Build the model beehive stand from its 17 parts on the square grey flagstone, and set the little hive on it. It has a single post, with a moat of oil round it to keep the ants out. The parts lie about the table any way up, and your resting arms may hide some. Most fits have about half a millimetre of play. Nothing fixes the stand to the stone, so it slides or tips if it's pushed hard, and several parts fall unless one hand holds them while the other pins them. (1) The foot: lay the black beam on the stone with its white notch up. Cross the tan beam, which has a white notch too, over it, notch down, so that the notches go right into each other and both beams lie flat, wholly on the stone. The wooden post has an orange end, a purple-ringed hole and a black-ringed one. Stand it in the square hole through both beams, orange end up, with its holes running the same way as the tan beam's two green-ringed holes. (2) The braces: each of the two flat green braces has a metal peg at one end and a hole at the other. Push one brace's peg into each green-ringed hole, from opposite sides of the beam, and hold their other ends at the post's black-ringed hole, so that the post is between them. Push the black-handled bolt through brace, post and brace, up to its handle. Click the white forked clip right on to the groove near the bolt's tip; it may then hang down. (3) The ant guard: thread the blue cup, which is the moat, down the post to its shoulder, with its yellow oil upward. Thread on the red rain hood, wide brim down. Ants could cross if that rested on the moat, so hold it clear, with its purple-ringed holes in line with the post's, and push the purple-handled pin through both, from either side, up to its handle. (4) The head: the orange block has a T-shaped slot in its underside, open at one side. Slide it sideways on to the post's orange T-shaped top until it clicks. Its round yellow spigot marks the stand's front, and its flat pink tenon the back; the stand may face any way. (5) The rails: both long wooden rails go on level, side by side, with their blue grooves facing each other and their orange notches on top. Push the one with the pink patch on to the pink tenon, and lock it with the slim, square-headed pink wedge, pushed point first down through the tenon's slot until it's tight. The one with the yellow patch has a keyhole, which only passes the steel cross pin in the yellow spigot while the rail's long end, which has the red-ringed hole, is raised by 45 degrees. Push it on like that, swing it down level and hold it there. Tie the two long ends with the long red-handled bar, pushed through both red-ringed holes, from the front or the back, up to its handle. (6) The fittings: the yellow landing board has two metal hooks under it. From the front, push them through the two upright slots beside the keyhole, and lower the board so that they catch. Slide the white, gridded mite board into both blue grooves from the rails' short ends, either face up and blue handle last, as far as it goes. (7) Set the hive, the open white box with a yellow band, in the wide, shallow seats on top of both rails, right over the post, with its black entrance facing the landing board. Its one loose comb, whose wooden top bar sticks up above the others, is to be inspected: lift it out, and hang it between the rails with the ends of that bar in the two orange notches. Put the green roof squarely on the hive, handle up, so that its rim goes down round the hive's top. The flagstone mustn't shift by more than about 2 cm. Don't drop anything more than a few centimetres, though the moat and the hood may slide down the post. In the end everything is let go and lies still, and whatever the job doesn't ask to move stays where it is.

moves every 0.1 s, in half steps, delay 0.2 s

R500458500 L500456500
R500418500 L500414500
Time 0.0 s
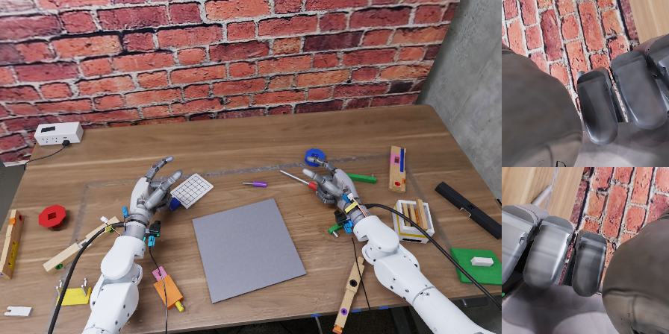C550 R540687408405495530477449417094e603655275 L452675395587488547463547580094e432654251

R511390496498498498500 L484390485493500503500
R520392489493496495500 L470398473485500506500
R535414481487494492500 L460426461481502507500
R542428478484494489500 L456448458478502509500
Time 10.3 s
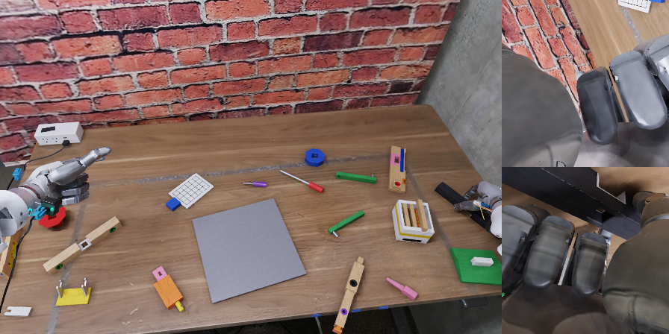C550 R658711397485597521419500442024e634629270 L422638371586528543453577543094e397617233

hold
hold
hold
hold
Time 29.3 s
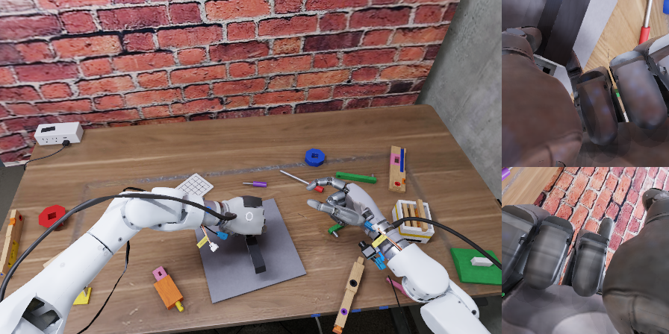C550 R536658364401508508490475404038e619650241 L498699366491581558596491527025e418630277

L498514500514512512490
L500512500509506506490
L502512500
L500516500
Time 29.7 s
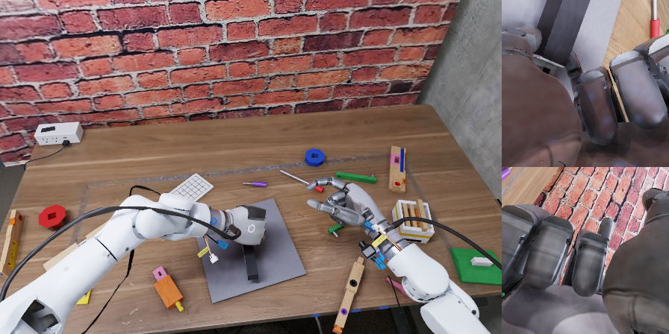C550 R536658364401508508490475404038e619650241 L497702366489572568599499517025e417629276

L500518498
L498516500
L502508500
L502504500
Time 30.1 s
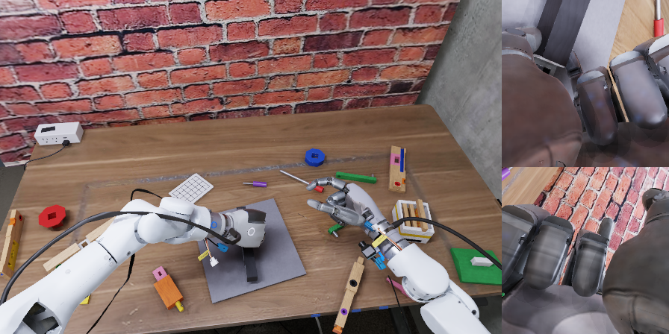C550 R536658364401508508490475404038e619650241 L497705366489571569599500516025e417630276

hold
hold
L499502504
L499504506
L499508504
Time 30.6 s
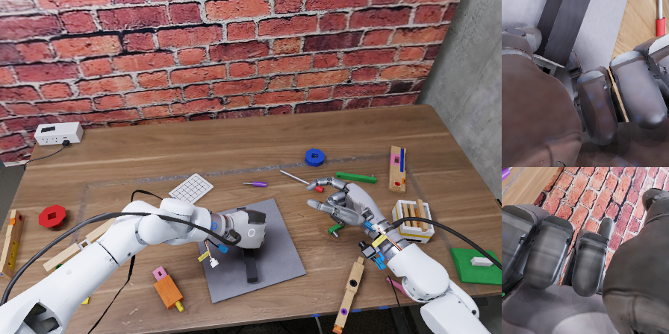C550 R536658364401508508490475404038e619650241 L497705366489572569599499516025e417630276

L499512504
L502508502
L500510500
L502508500
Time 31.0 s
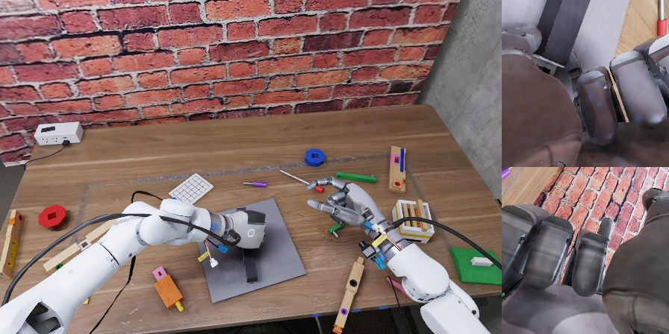C550 R536658364401508508490475404038e619650241 L497707366489571569599499516025e418630276

L500510500
L502508500
L500506500
L500506498
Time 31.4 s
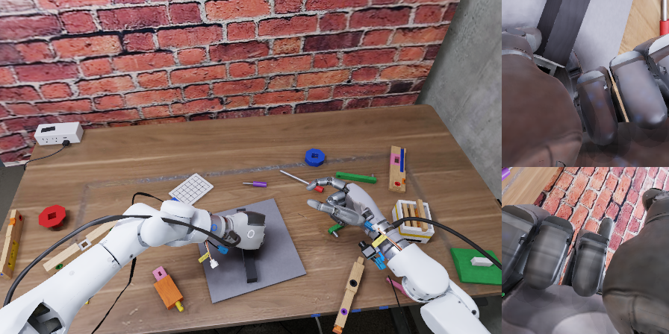C550 R536658364401508508490475404038e619650241 L497708367489571569599499516025e418631276

L500506498
L500504498
L498504498
L498504498
L498504498
L498506498
L498506498
L498504498
L498504498
L498504498
L498504498
L498504498
L498504498
L500500500
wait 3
L500500500500500500518
L500500500500500500518
L500500500500500500516
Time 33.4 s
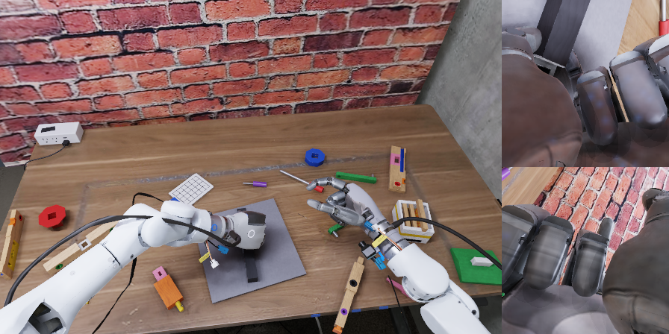C550 R536658364401508508490475404038e619650241 L497708367489571569599499516025e418631276

hold
hold
hold
hold
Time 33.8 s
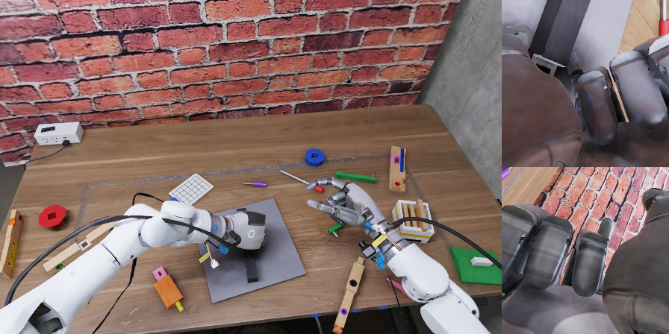C550 R536658364401508508490475404038e619650241 L497708367489571569599499516038e418631276

L501482492
L503462484
L503450484
L500448486
L499468492
L498484500
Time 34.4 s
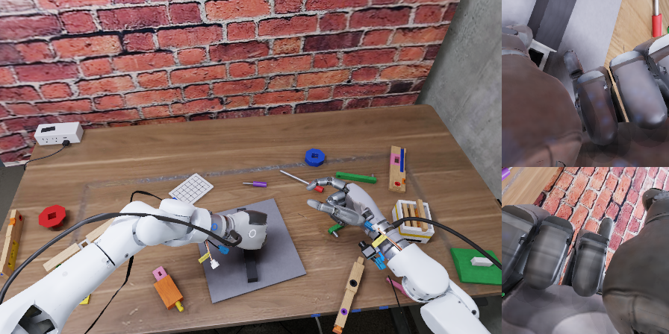C550 R536658364401508508490475404038e619650241 L498702363489572569599499516038e416629275

L498496502
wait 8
L494498499497486491500
L488496496495472483500
L483498491493466481500
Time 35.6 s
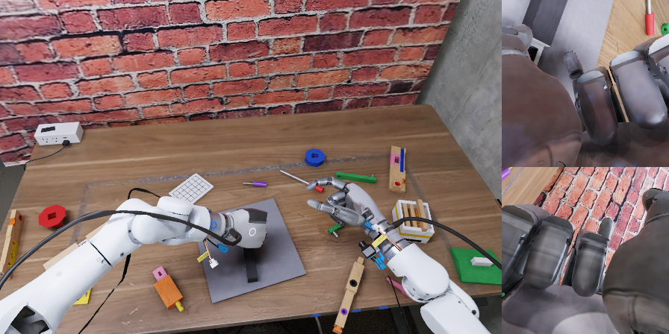C550 R536658364401508508490475404038e619650241 L497699363489572569598498518038e414629273

L484500489493468481500
L482498489493468479500
L477500490493466479500
L469500489493466481500
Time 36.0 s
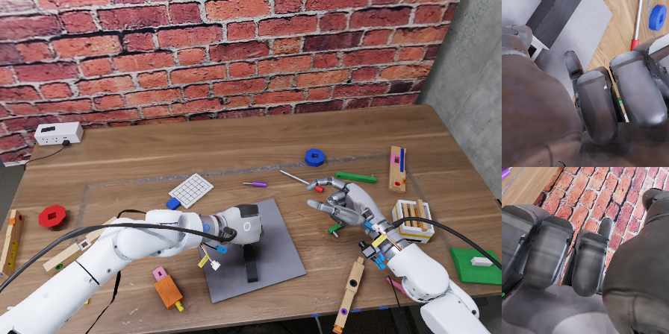C550 R536658364401508508490475404038e619650241 L495697362484576563591486539038e412631265

L467500489493466481500
L463500490493466479500
L461502490491466478500
L453502490491466480500
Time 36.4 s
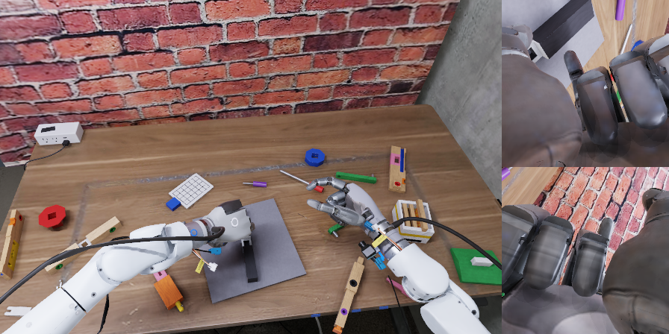C550 R536658364401508508490475404038e619650241 L489696361482581555576476560038e409633255

L451500492493466481500
L447500491493466481500
L447504491493466481500
L440504494493466481500
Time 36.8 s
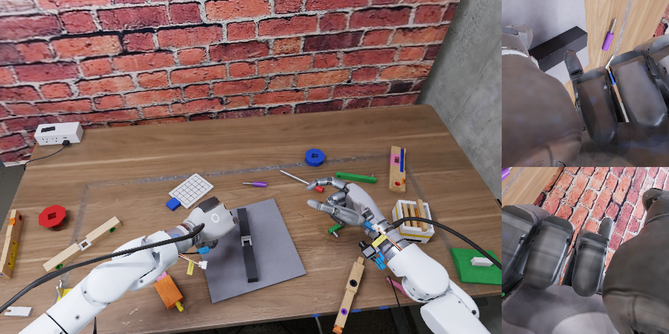C550 R536658364401508508490475404038e619650241 L480694361482587546555470578038e406633246

L438504494493466479500
L434504497493466481500
L431506499493468481500
L427506500493468481500
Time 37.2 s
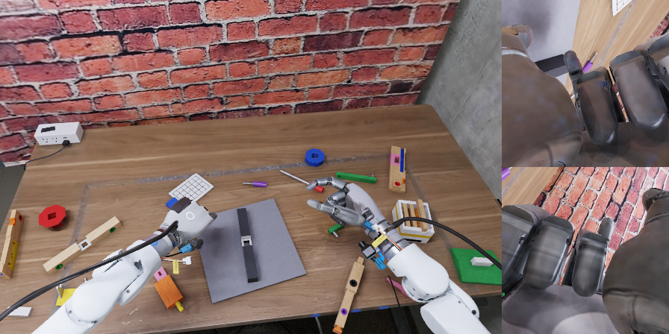C550 R536658364401508508490475404038e619650241 L468694360485591538530467590038e404631238

L421506501493466481500
L449506500496478489500
L449508502496480489500e503506480
L439508502494474485500
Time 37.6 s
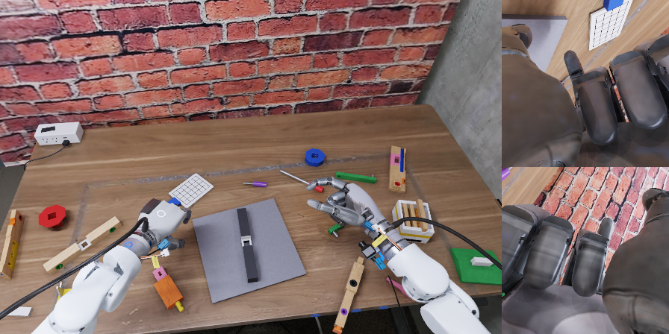C550 R536658364401508508490475404038e619650241 L455694361490595531506469595038e403630233

L443508503496476489500
L445508501496478489500
L437510504495474483500
L439508504496478487500
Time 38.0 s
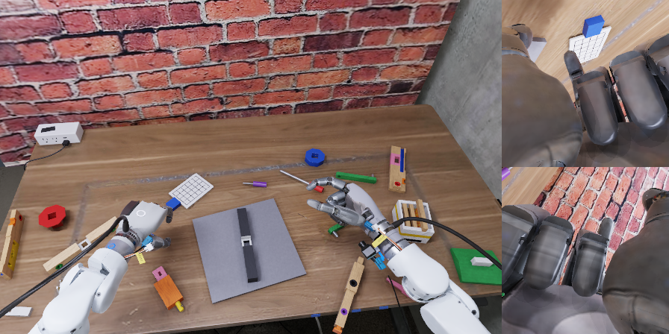C550 R536658364401508508490475404038e619650241 L446695361494596527490473596038e404630230

L437510504498478489500
L431510503496474487500
L433512501496476487500
L435510502496478487500
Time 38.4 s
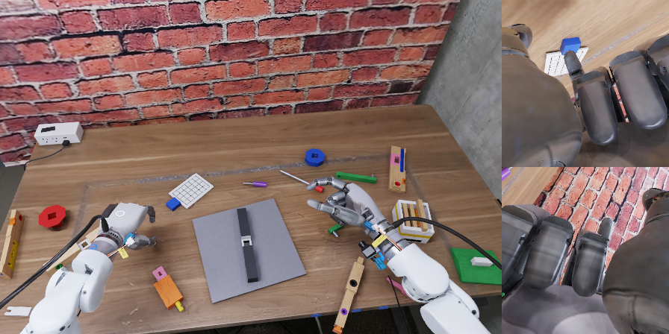C550 R536658364401508508490475404038e619650241 L434696362500597524473477593038e404630228

L429512501494476485500
L429510501496476487500
L427512500496476489500
L425514498494476487500
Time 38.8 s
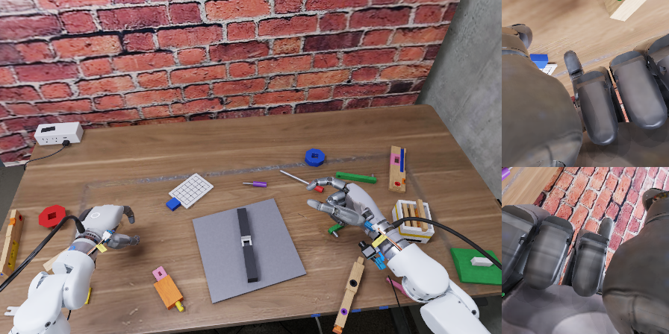C550 R536658364401508508490475404038e619650241 L422697363506598521456484588038e404631226

L428514496494476487500
L432510495496478489500
L440512494496480489500
L446512493497484491500
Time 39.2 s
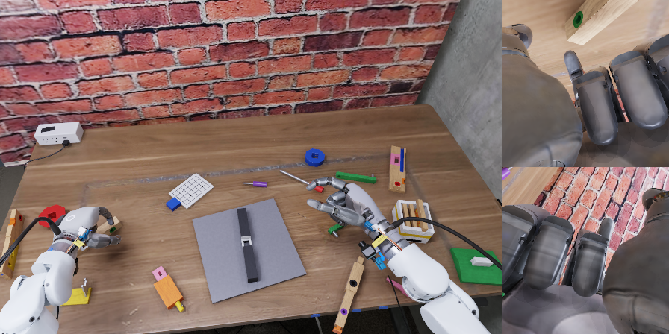C550 R536658364401508508490475404038e619650241 L409699362512597519442491581038e405632226

L456510495497486493500
L470506497499490496500
L476506496499492496500
L479506495499492496500
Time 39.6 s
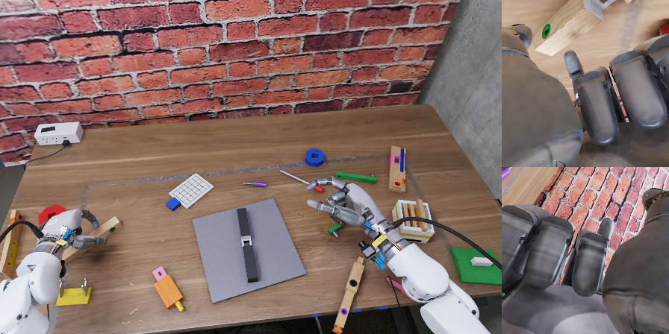C550 R536658364401508508490475404038e619650241 L400701362515597518434496575038e406633226

L479508495499494496500
L481508493499494496500
L481508493498494498500
L483508495498494498500
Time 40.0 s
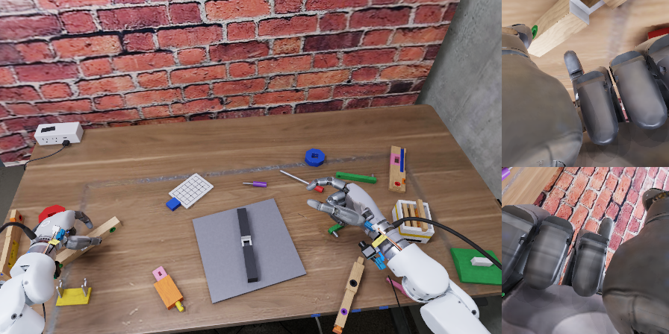C550 R536658364401508508490475404038e619650241 L396701361517597519431498573038e406633226

L485510493498494498500
L488508496
L494504497
L496504497
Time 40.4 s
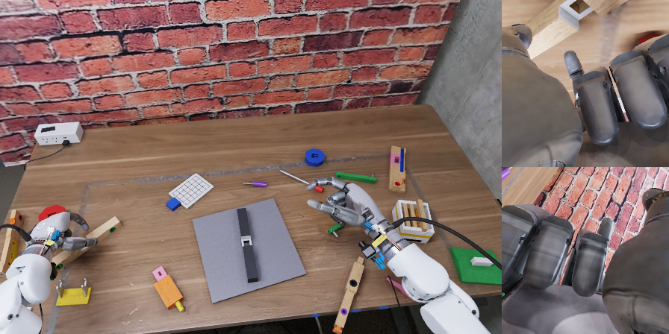C550 R536658364401508508490475404038e619650241 L394701361518597519429499571038e406633226

L498504498
L498504498
L498504498
L498504498
L498504498
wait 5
